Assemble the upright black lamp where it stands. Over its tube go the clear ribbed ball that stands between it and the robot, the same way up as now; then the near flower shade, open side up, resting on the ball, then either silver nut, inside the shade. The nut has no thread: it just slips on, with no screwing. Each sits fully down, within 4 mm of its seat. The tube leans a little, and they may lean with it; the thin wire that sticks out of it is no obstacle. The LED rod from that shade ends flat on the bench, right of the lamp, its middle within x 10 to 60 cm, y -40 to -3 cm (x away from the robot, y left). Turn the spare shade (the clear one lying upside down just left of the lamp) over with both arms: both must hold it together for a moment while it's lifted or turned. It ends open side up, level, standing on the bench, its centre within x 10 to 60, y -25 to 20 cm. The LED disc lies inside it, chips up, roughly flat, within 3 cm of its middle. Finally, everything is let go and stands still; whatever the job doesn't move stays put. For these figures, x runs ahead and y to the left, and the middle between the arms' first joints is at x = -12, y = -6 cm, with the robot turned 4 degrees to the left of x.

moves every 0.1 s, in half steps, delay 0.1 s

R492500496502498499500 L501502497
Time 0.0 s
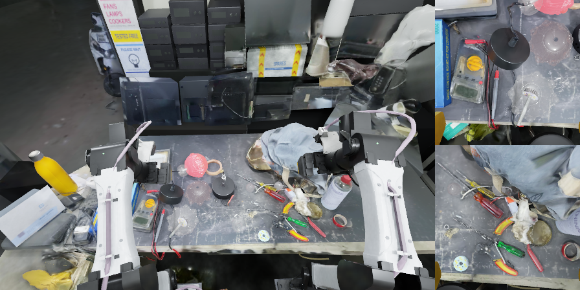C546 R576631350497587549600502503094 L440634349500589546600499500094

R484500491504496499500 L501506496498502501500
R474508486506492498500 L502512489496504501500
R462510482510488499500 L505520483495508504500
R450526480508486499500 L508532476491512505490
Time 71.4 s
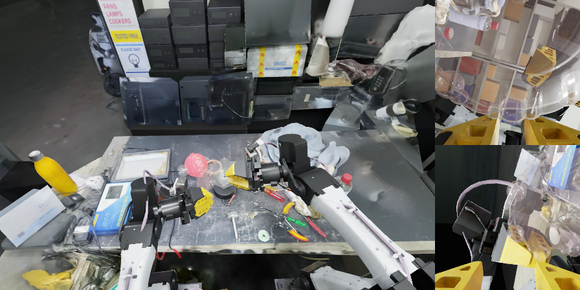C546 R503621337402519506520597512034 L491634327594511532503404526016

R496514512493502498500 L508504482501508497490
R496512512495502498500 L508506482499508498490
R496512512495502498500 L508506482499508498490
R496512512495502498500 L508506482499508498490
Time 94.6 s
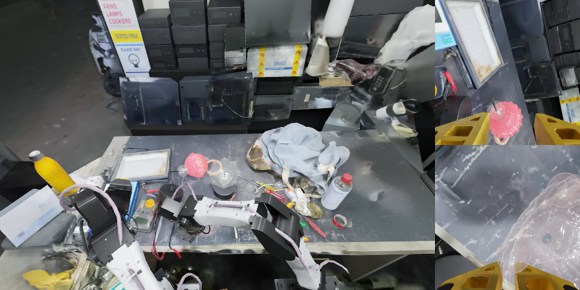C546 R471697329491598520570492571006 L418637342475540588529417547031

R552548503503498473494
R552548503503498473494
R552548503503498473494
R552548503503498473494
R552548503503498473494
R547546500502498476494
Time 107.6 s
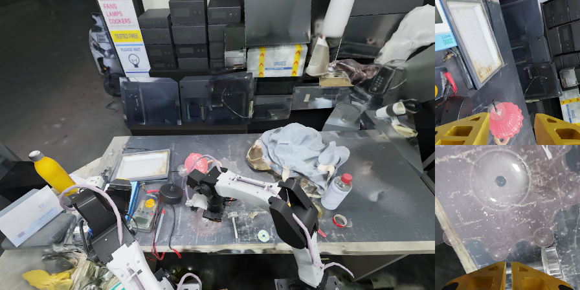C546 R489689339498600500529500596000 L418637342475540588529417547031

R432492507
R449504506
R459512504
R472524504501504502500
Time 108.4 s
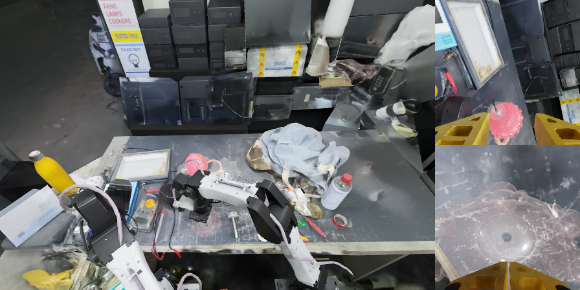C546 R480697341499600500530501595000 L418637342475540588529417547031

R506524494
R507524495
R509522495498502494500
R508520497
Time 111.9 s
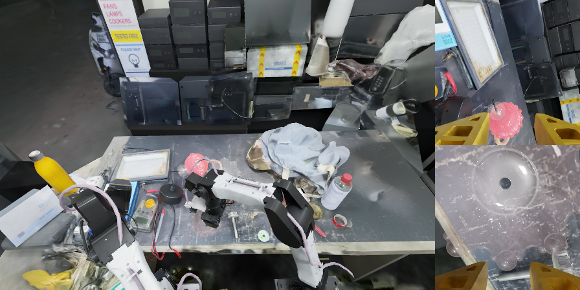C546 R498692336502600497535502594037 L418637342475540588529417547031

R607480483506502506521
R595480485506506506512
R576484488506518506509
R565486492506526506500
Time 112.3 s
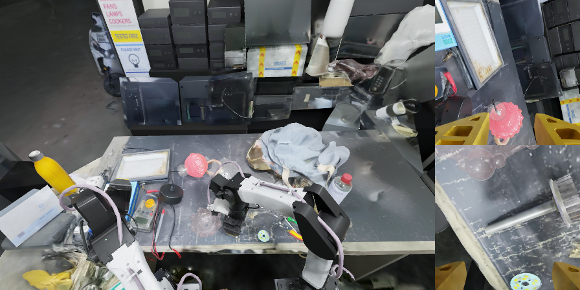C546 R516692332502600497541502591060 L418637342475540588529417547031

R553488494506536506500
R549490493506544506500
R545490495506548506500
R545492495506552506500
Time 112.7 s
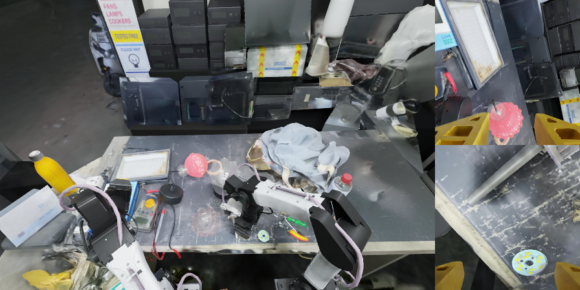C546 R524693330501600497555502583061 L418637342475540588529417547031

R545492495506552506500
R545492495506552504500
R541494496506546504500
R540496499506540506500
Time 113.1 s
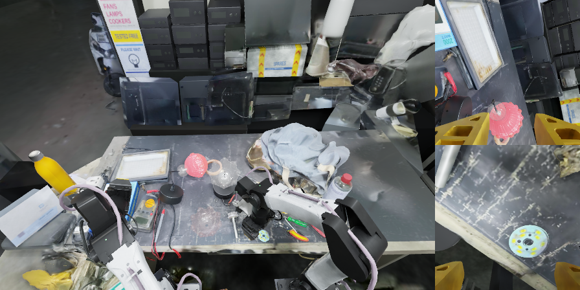C546 R533695328501600497577501564061 L418637342475540588529417547031

R533498499506530504500
R526498501506522504500
R514496503506512504500
R508494504508506504500
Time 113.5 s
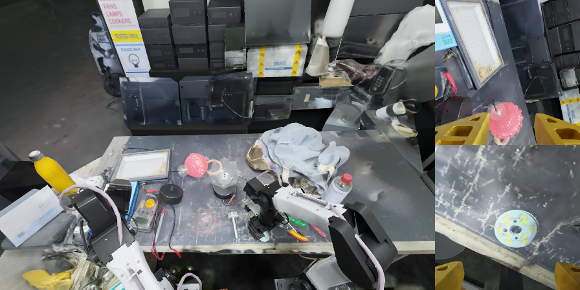C546 R538697327501600497585501552061 L418637342475540588529417547031

R503498503505502502500
R503502501503500501500
hold
R503498503
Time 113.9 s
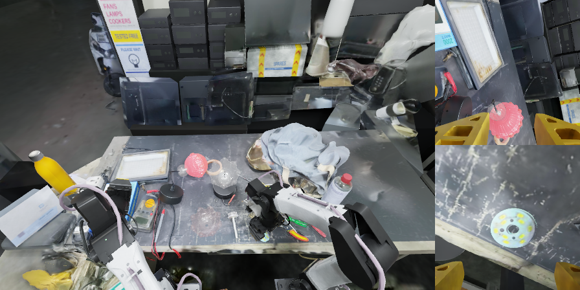C546 R539697327500600497585501552061 L418637342475540588529417547031

R501496504
R501496504
R499496504
R499496504
R501496504
R499496504
R499496504
R499496504
R499496504
R499496504
R501496502
R501496502
R501496502
R501496502
R501496502
R501496502
R501496502
R501496502
R498496501
R500496500
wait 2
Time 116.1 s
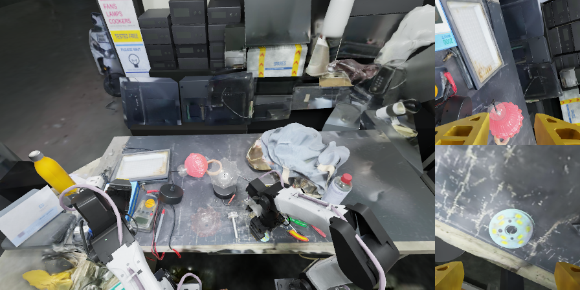C546 R539697327500600498586501551061 L418637342475540588529417547031

hold
hold
R498502501
R498508501
R499520503
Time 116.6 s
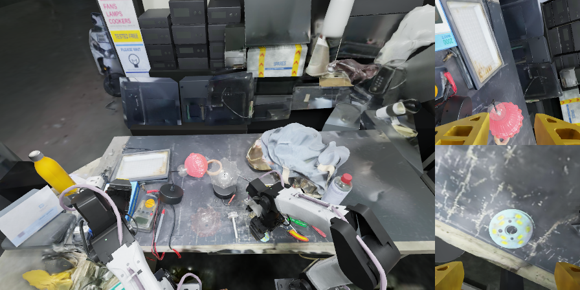C546 R539697328499600499586501552061 L418637342475540588529417547031

R500530500
R501540497
R505544496494500496500
R504540494492500496500
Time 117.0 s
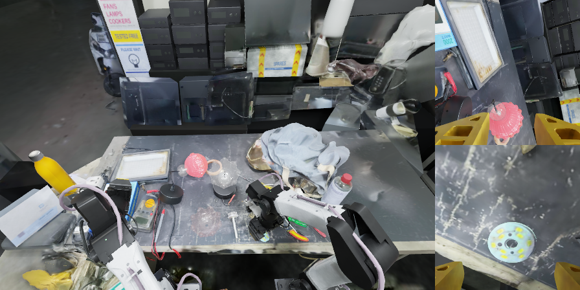C546 R538702329498600501586501552061 L418637342475540588529417547031

R504534494494500496500
R503530497495500498500
R504528494495500498500
R504526494495500498500
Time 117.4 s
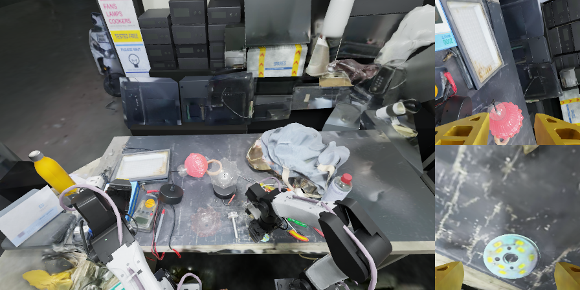C546 R538706329498600500586501552061 L418637342475540588529417547031

R504524494495500498500
R502524495495500498500
R502520495494500496500
R504518492494500496500
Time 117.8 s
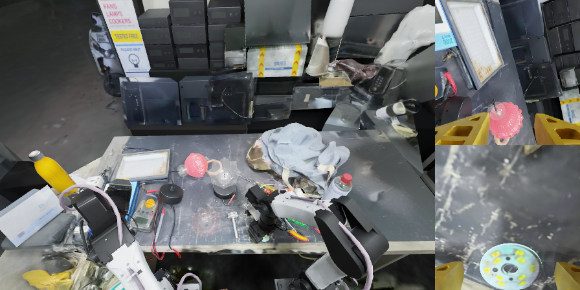C546 R538708329499600500586501552061 L418637342475540588529417547031

R502514495
R502512495
R502510495
R502510495
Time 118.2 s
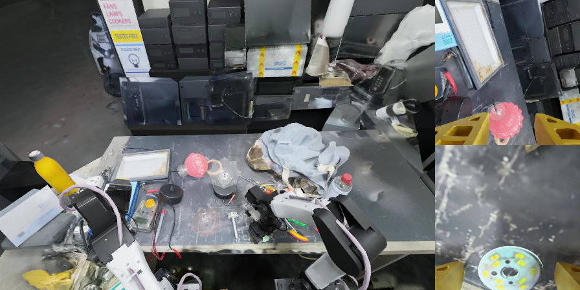C546 R538709329499600500586501552061 L418637342475540588529417547031

R502510495
R502510495
R502510495
R502510495
R501506496
R501504497
hold
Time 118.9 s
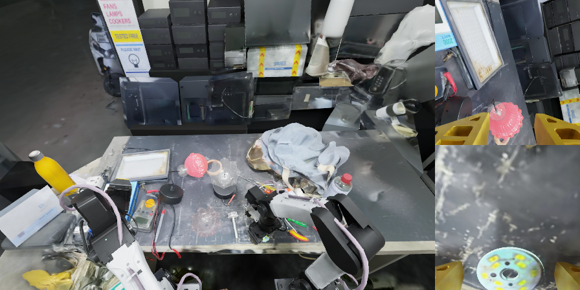C546 R539710328500600499586501552061 L418637342475540588529417547031

R501504497497502499495
R501504497498502501495
R501504497498502501493
R499504496498500501493
R499504496498500501493
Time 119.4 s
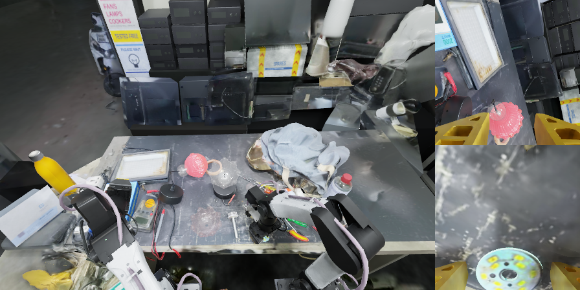C546 R539710329500600499586501552052 L418637342475540588529417547031

R501504496497500499493
R501504496496502499493
R501504496496502499493
R501504496497500499493
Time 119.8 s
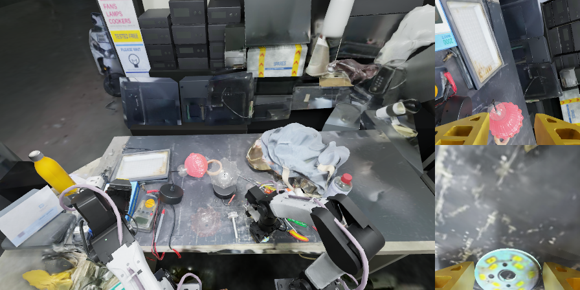C546 R539710329500600499586501552045 L418637342475540588529417547031

R501504496497500499493
R501504496496502499495
R501504496497502499495
R501504496497500499506
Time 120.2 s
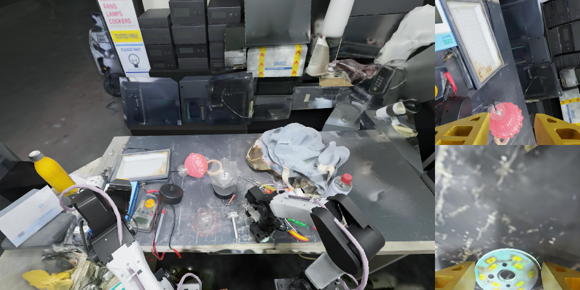C546 R539710329500600499586501552043 L418637342475540588529417547031

R501504496
R501504496
R501504496
R501504497
R503504497
R503504497
R501504496
R501504496
R501504496
R501504496
R501504496
R503504497
R503504497
R501504496
R494486506501502502500
R489470517506502504500
R481444524509498507500
R471420532514496510500
R460410536515486512500
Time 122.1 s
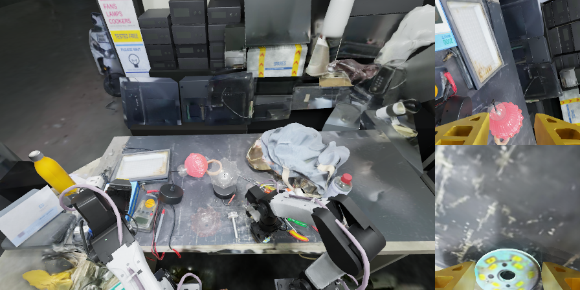C546 R539706329500600499585501552044 L418637342475540588529417547031

R454414527512478510500
R447436519508464506500
R443448518506458504500
R439458520503452503500
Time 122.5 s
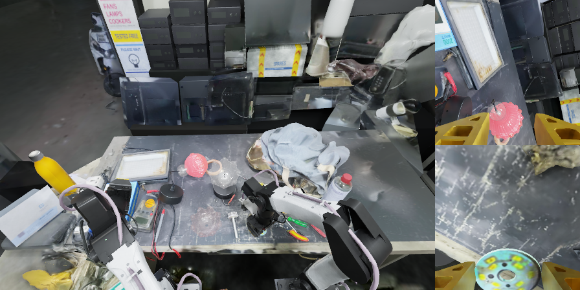C546 R533696331498600502578500563044 L418637342475540588529417547031

R440470517500450500500
R440470515501446502500
R440466515503446503500
R436462517503446503500
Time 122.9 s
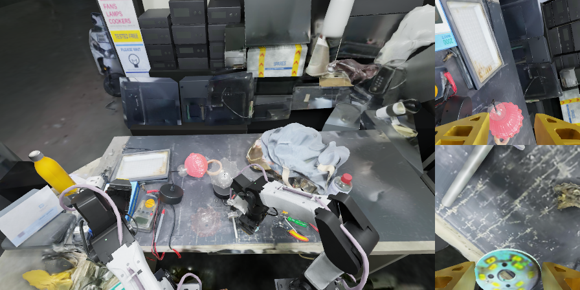C546 R525694333499600500559500580044 L418637342475540588529417547031

R433462515503446503500
R423466515503452503500
R412468515503458503500
R404474515501472504500
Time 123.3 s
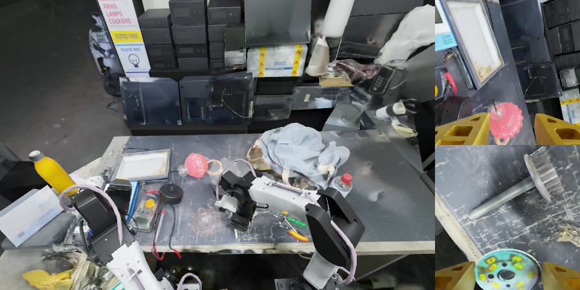C546 R515690335499600500538500593044 L418637342475540588529417547031

R404478515501482504500
R411480513501490504500
R410482511501494504500
R406482510
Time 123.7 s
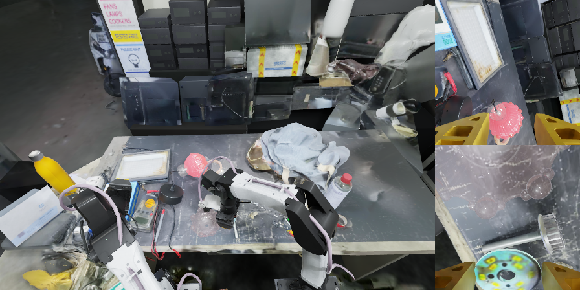C546 R501689338499600500529500596044 L418637342475540588529417547031

R402484512
R402490510501504504500
R402494510502504506500
R430494506501504504500
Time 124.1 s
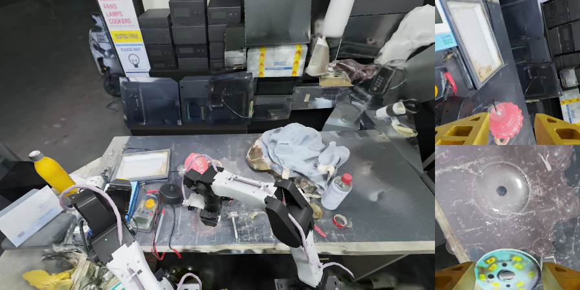C546 R486689340499600500528500596044 L418637342475540588529417547031

R448506504
R458514502
R470530500499504503500
R482536498498504501500
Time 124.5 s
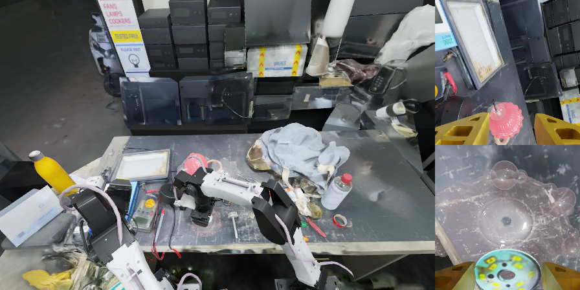C546 R481693340499600500529500596044 L418637342475540588529417547031

R492534496
R503530490495502498500
R507530489494502496500
R506528492494504496500
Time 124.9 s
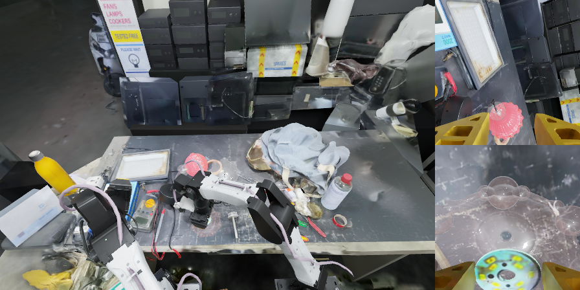C546 R481697341499600500529500596044 L418637342475540588529417547031

R506526494496504495500
R506526494497504497500
R507526495
R507522495497504497500
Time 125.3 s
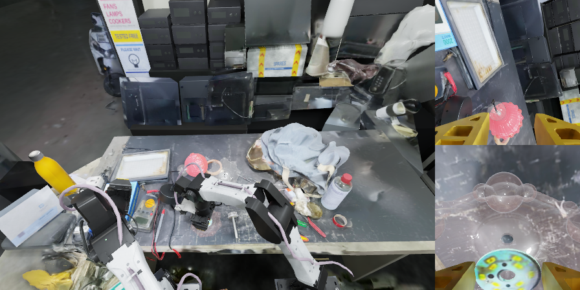C546 R482701340500600499530501596044 L418637342475540588529417547031

R505516496
R501516497
R501516497
R501514496
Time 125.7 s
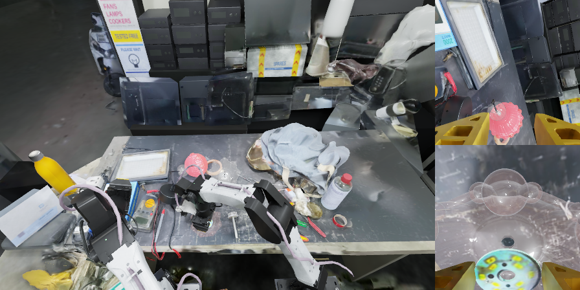C546 R482702340500600499530501595044 L418637342475540588529417547031

R501510497
R501508497
R501508497
R501508497
R501508497
R501508497
R501508497
R499506498
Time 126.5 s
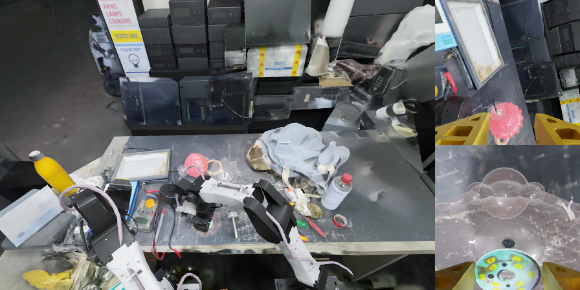C546 R482703340501600499530501595044 L418637342475540588529417547031

R499506498
R499506498
R499504498
R499504498
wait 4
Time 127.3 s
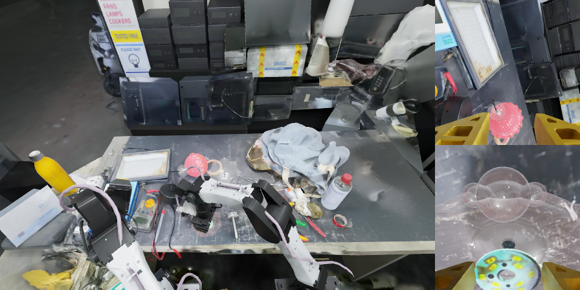C546 R482703340501600498531501595044 L418637342475540588529417547031

hold
R500498500498500501514
R500498500500498500509
R498498501500498500505
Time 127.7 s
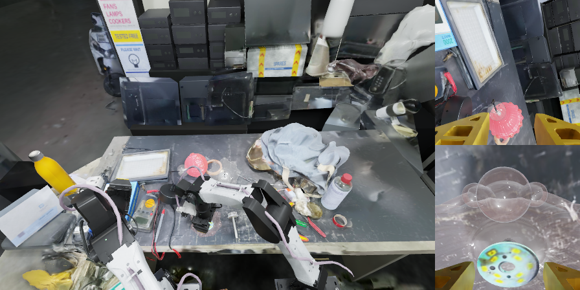C546 R482703340501600498531501595046 L418637342475540588529417547031

R497498499500498500505
R491480505501500504505
R484464510505500507505
R479434514506500511505
